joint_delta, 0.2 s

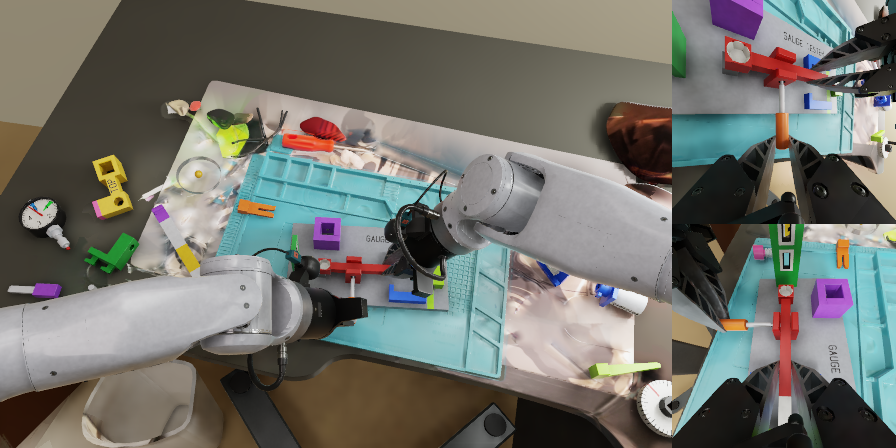R joints -8 -62 -24 -77 50 18 41, 420 14 40, -6 50 -86, 99 10 -1, 12. L joints 47 -30 -11 -120 -129 11 41, 329 57 37, 29 -46 -84, 8 -86 50, 14. Camera 83 40 790, 47 7 -88, 16 -99 0

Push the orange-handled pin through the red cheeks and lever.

R500500500500500500500488 L497497498508498504499486
